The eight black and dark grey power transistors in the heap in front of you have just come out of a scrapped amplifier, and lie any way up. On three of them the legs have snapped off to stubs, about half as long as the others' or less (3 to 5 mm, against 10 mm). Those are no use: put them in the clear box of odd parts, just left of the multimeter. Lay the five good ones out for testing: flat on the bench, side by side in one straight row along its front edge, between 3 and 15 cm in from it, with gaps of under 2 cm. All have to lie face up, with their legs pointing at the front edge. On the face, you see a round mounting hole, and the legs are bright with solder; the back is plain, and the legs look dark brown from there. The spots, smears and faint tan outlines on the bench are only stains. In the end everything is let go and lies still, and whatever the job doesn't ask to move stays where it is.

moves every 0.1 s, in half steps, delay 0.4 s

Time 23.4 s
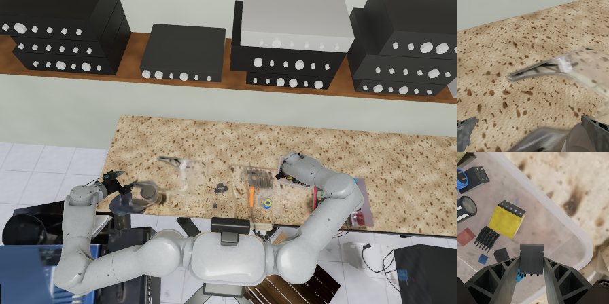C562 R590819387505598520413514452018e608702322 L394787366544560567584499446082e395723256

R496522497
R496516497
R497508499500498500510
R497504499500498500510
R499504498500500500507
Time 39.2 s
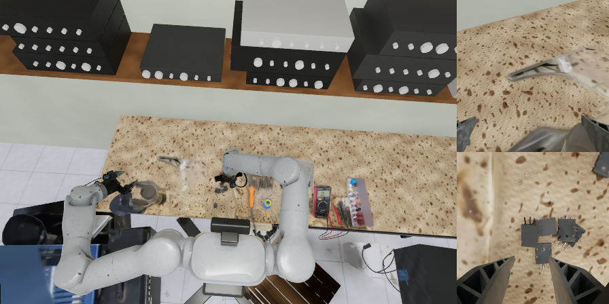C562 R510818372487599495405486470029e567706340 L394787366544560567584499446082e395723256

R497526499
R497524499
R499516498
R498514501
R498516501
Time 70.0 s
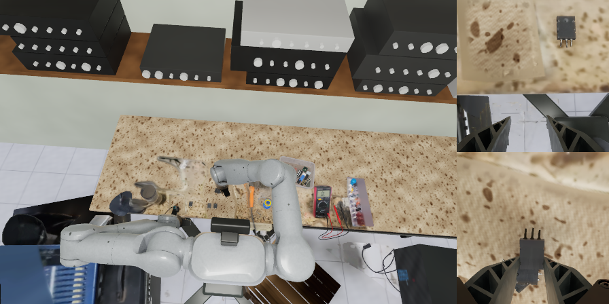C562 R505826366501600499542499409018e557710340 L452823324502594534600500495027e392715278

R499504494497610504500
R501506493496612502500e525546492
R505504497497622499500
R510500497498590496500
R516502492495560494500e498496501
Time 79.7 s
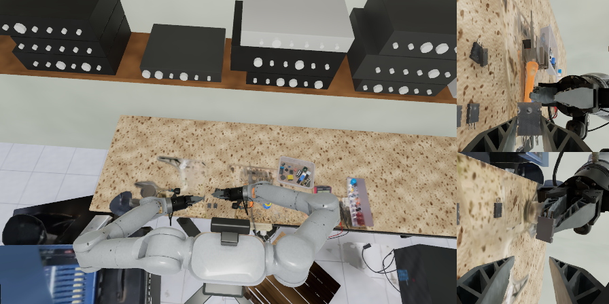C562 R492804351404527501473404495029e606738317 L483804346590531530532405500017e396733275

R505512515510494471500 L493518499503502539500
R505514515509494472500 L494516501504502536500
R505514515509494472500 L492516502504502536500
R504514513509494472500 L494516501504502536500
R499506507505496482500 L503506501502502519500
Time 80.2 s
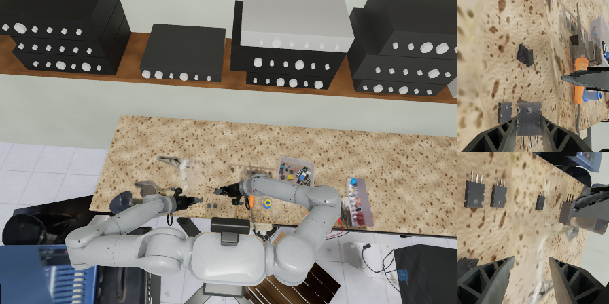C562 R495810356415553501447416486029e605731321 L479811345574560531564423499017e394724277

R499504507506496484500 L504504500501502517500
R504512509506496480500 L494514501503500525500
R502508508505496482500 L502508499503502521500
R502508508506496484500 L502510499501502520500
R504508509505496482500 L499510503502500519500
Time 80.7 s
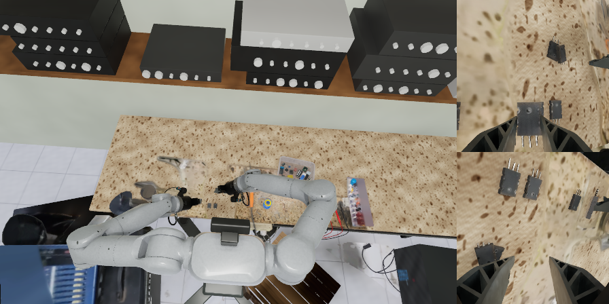C562 R497815359431572502429433478029e600727326 L477816345553579531584445497017e394726277

R503508510506496484500 L503508501504500518500
R500506509505496487500 L502506499501500517500
R502506508505498487500 L504504500500502513500
R502504508504498489500 L501506502502502513500
R501504506504498489500 L501506502502500513500
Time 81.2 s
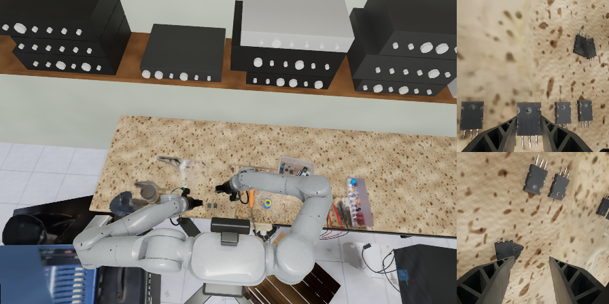C562 R499818361445584504419448473029e595725330 L474821345533589533594467496017e397734278

R503506507504498489500 L502506499501500511500
R501506506504498489500 L503504501503502510500
R503504507502498490500 L500504500501502511500
R501504506503498492500 L503504501501500511500
R503504507504498489500 L501506502502500513500
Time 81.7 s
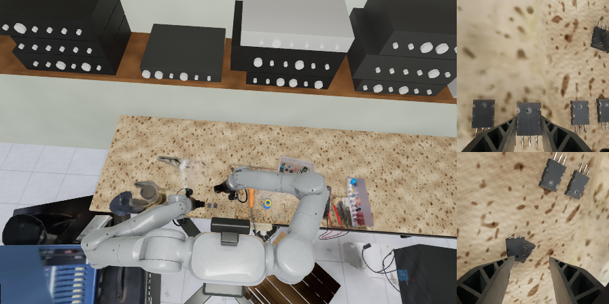C562 R500820363455589506414458469029e591724332 L473823345520592533598480496017e400741278

R503506505504498489500 L500506500502502513500
R501504506504498489500 L501506502501500511500
R503506507502498490500 L499508503502500513500
R502504508502498490500 L499508503502500513500
R501502506502500495500
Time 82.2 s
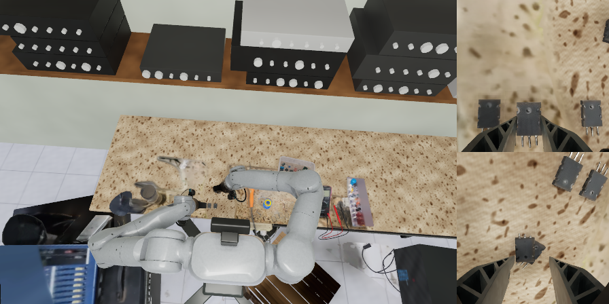C562 R501822364463593508411467467029e587723334 L472825345510594533599491495017e403746279

hold
hold
hold
hold
hold
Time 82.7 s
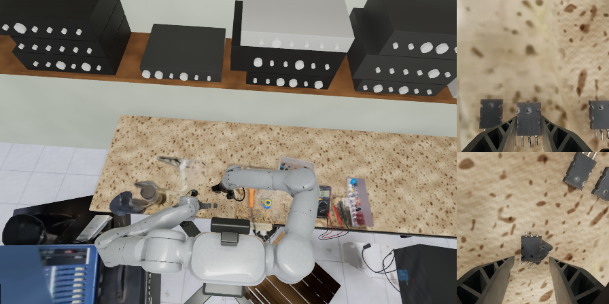C562 R501823365470595509410474465029e583723335 L472826345502594534600499495017e406751280

hold
R498510501 L499506498
R496520500 L500512496
R493528499 L500516496
R492530497 L501516497
R495522498 L500512500
R496512497 L502508499
R497506499500500500486 L502504499499498498514
R498504496500500500486 L504502498499498498510
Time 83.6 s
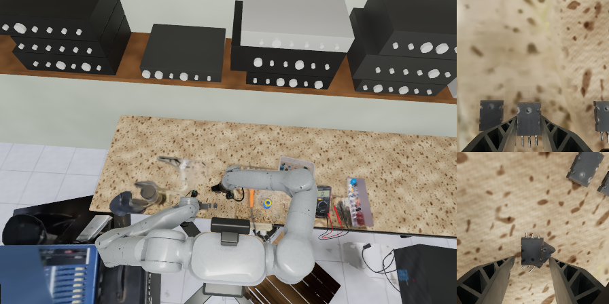C562 R500827366469595510410474466029e582724336 L471828345502594534600500495017e406751280

R498502496499498498492 L502500499500500500505
R500502496
hold
hold
R503492496500500500507 L501490497
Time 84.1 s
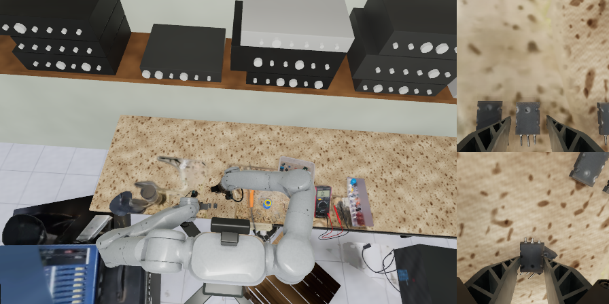C562 R500829366469595510410474466018e580726336 L471829345502594534600500496027e407752280

R505482496 L499480498
R505472502498510501500 L492480497
R502468508496518502500 L482484495
R499470507493524503500 L477490489
R499470507491530504500 L476494487
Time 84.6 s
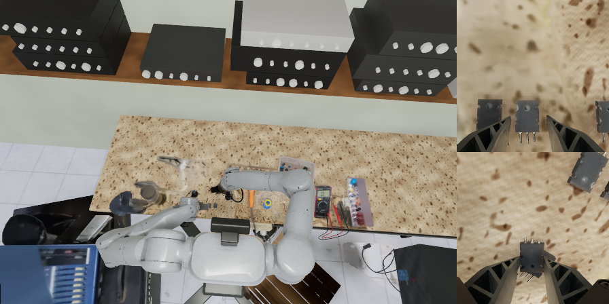C562 R500828365470595509410475465018e580725336 L471828345502594534600500496027e406751280

R501470506491534504500 L476496487
R501470506491532504500 L475496490
R500472504491532504500 L475496490
R500472504491532504500 L474496488
R499472503491532504500 L476496487
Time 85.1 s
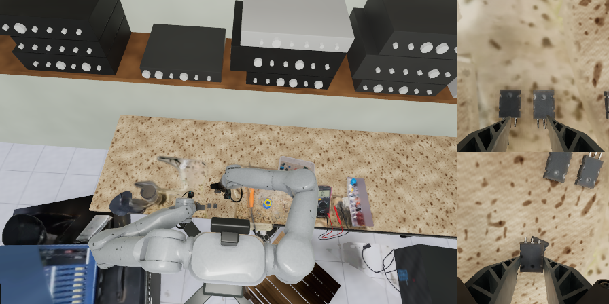C562 R500822365470595509405471486018e583724335 L467826342502594534600500496027e402746279

R500472504490532503500 L474496488
R499474503490532503500 L476496487
R499474503491532504500 L474496488
R501474502491532504500 L476496487
R501474502491532504500 L475496490
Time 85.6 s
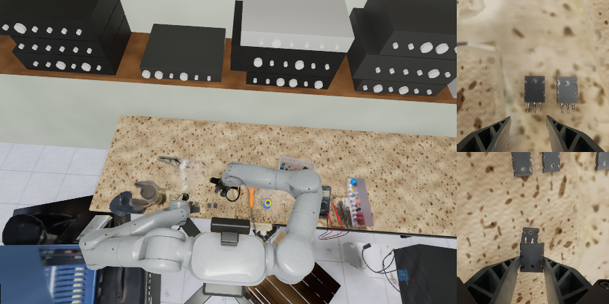C562 R500815365470595509407469517018e586723334 L461825339502594534600500496027e398737277

R501482502495520503500 L486498493
R501492502498506501500 L486498493
L487496491
L483496493
L486498493
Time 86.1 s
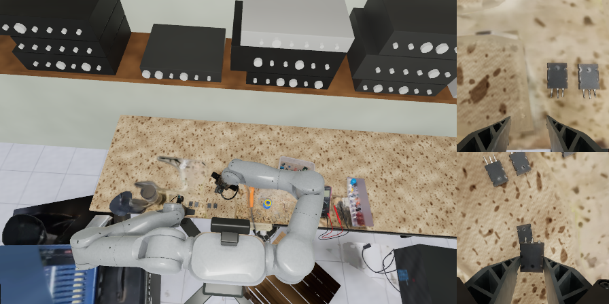C562 R500809365470595510416469544018e588723333 L455824336501594534600500496027e395728277

L488498493
L488498493
L490498494
L490498494
L492498493
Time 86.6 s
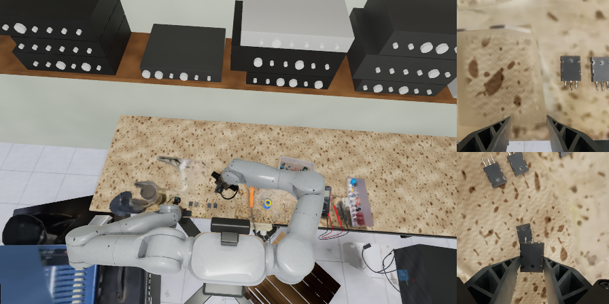C562 R500809365470595509417469545018e589723333 L452824335501594534600500496027e393723277

L492498493
L493498495
L493500495
L494500496
L493500495
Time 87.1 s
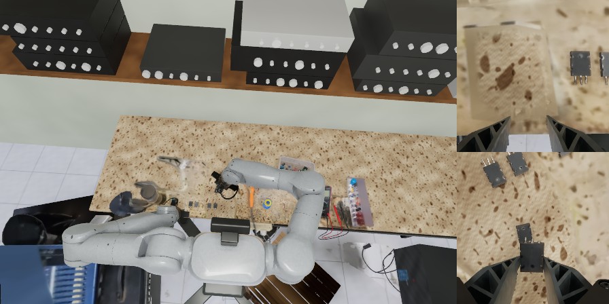C562 R500809365470595509417469546018e589723333 L449823333501594534600500496027e393718278

L493498495
L493498495
L493498495
L493500495
L493500495
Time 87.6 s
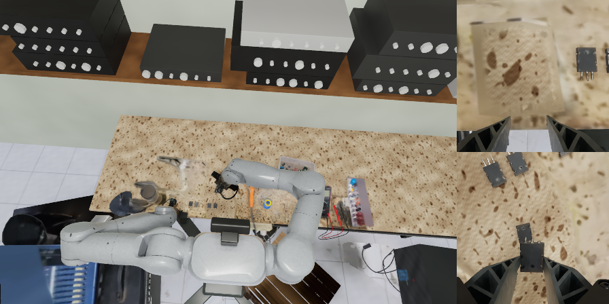C562 R500809365470595509417469546018e589723333 L448823332501594534600500496027e392715279

L496500495
hold
hold
hold
hold
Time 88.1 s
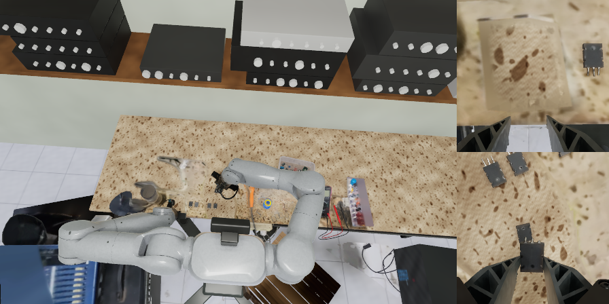C562 R500809365470595509417469546018e589723333 L446823331501594534600500496027e392712279

R536510520500504496500e512492497
R636530566503518483500e544468486
R759540611508538470500e581444466
R696522581507530477500e560460472
R734508572505536478500e567454459
R799502559505544478500e581444441
R734498543507536481500e563462452
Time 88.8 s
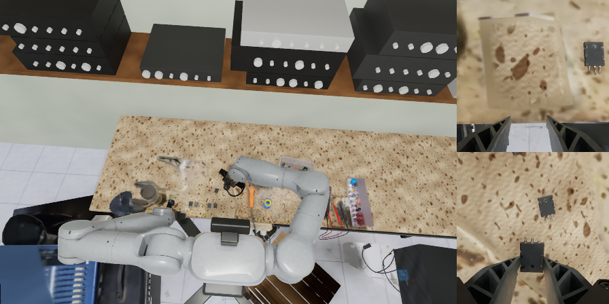C562 R518813373478597512418474552018e594720331 L446823331501594534600500496027e392711279

R682488515503528488500e547472455
R639490502501522493500e534478464
R598494502504518494500e524488475
R520498499
hold
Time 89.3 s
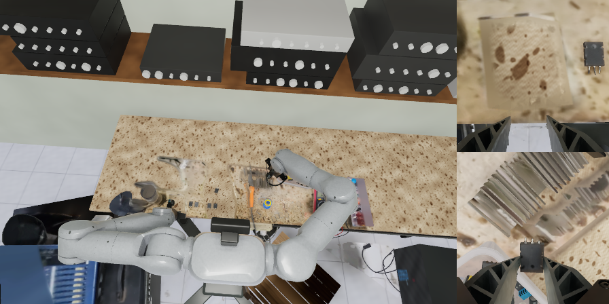C562 R576815388500598519434486573018e610709321 L446823331501594534600500496027e392711279

hold
hold
R500510500
R500518500
R501526497
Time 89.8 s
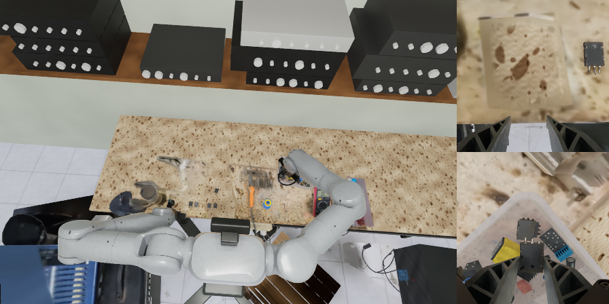C562 R591814388504598520440486579018e614707317 L446823331501594534600500496027e392711279

R501528497
R499528498
R498528496
R500528496
R500528496
R501522497
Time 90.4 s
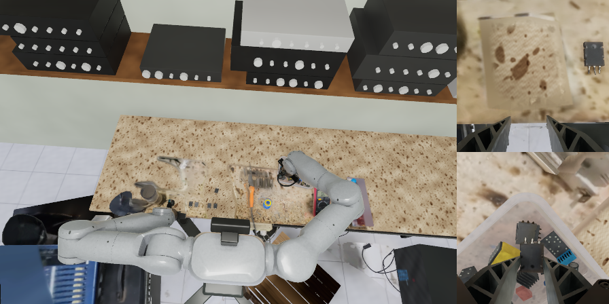C562 R591818388504598521440486579018e613709318 L446823331501594534600500496027e392711279

R499516498
R499508498498502501514
R498504496498500501510
R498502496500500500505
R499504498
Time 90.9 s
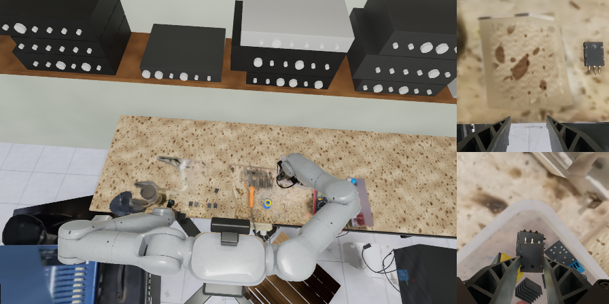C562 R591823388504598521440486579018e612711319 L446823331501594534600500496027e392711279

hold
hold
R496492497
R498482496
R500472500499494498500
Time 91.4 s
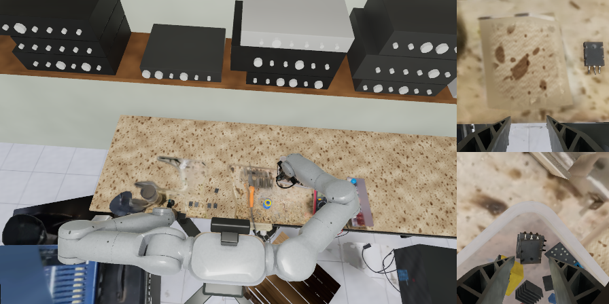C562 R591824388504598521441486579028e612711319 L446823331501594534600500496027e392711279

R504472503501490497500
R502472504500482496500
R503474501499478494500
R501472502500476496500
R501472502498476496500
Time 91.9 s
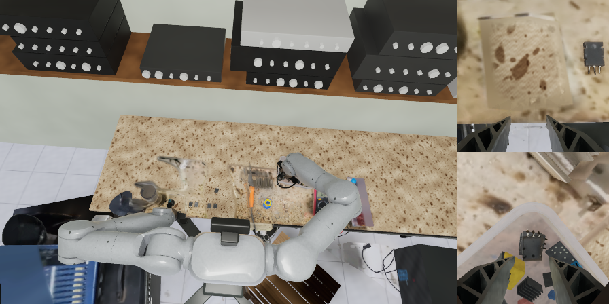C562 R590820387504598520438487577028e612710319 L446823331501594534600500496027e392711279

R504472503500476496500
R502472504500476496500
R501474502500478496500
R502472504500476496500
R501482502501486497500
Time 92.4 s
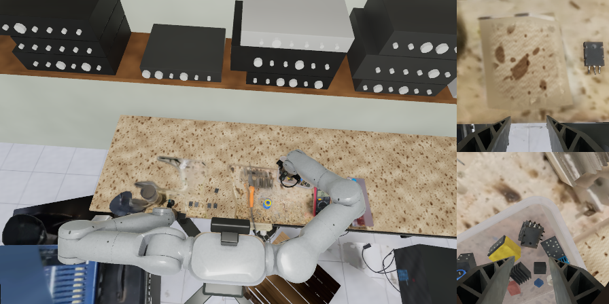C562 R590815387504598519424490564028e613706318 L446823331501594534600500496027e392711279

R501492502
hold
hold
hold
hold
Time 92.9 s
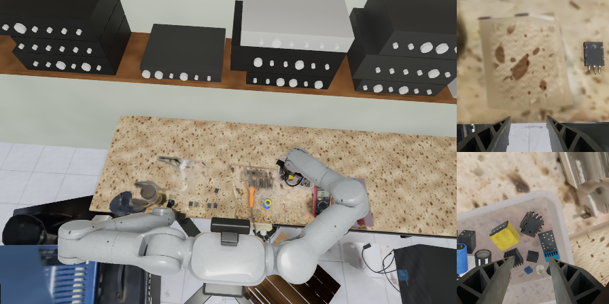C562 R590809387504598520413494548028e614702316 L446823331501594534600500496027e392711279

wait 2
R493500503e495500507
R470502508498498501500e481498520
R435506513496496502500e461496539
R404508517494492501500e442496554
R376514510492490502500e424498563
R353518504492488502500e406498567
R337520494489486501500e390500566
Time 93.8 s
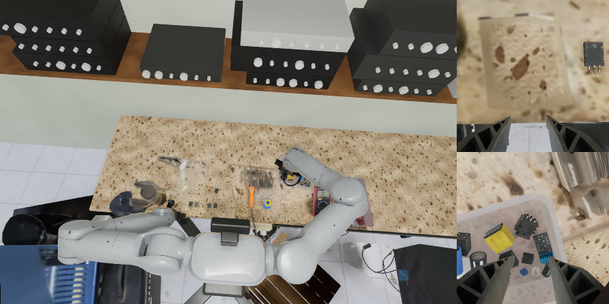C562 R587809388504598520413494548028e611702319 L446823331501594534600500496027e392711279

R325522482489486501500e377504559
R318524467489486501500e369506550
R320528449488486499500e365510538
R328526438488486499500e367512524
R342524429488486499500e377512512
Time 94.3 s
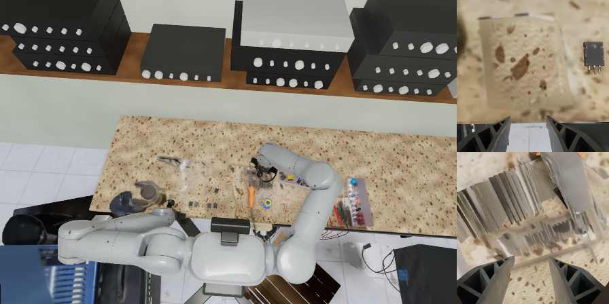C562 R553812389500599513410495543028e591701333 L446823331501594534600500496027e392711279

R362522429492488497500e390512502
R385520431493490499500e409512495
R414514441494492501500e432508493
R451510463e459506493
R480506485e481504498
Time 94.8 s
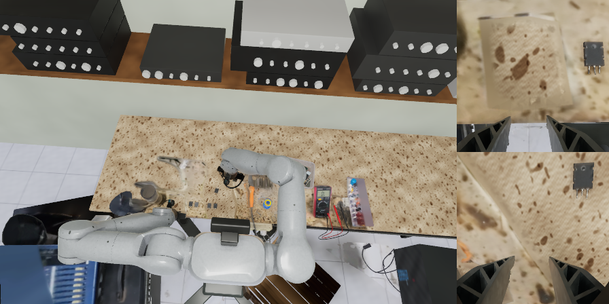C562 R512818376499600503406498535028e561702340 L446823331501594534600500496027e392711279

R495502494
R496502497
R496502497
R496502497
R497502495
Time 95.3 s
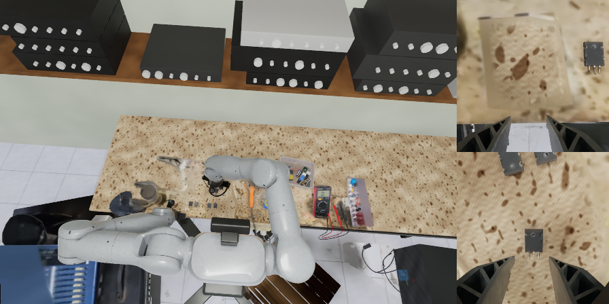C562 R498820367499600500405499531028e548704339 L446823331501594534600500496027e392711279

R498502496
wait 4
R500508500
R500518500
R500524500
R500524500
R500524500
R500524500
R500516500e507524501
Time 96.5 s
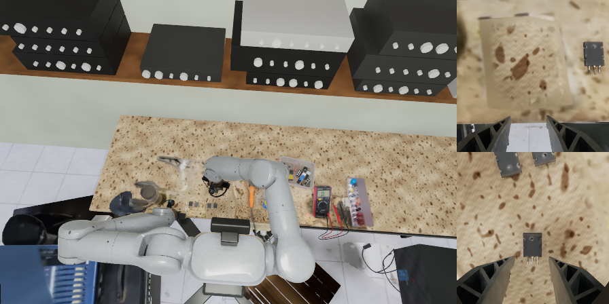C562 R497823367499600500405499532028e548706339 L446823331501594534600500496027e392711279

R502514499e510524502
R500514500
R503514501
R501510502
R501508502
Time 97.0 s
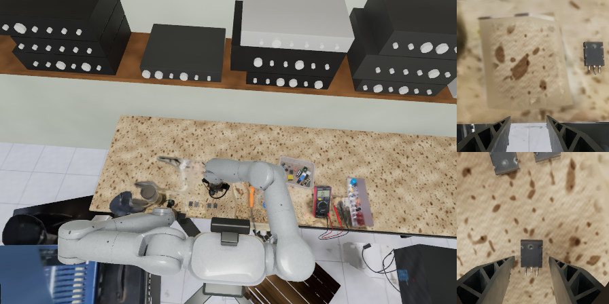C562 R497827367500600500405500531028e547710339 L446823331502594534600500496027e392711279

R501504502499498498486
R501500502499498498486
R502500499502500499492
Re507506501
Re507506501
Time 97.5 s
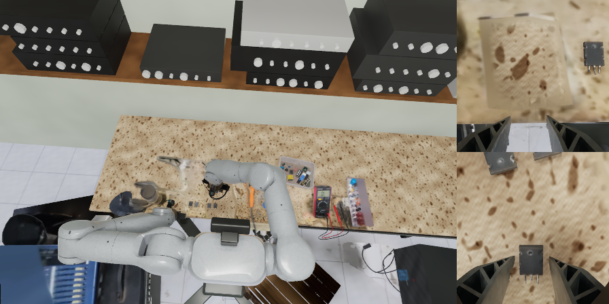C562 R497830367499600499405499531025e547713339 L446823331502594534600500496027e392711279

hold
R501492502500500500507
R501484502
R501476502500504500500
R499474503500510500500
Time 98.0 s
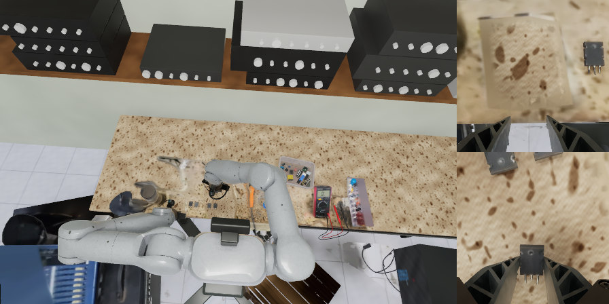C562 R497830366499600500405500531018e548714339 L446823331502594534600500496027e392711279

R500474504502520499500
R498474505502526499500
R500482504501562502500
R500492504501598502500e535522503
R502498499500610500500
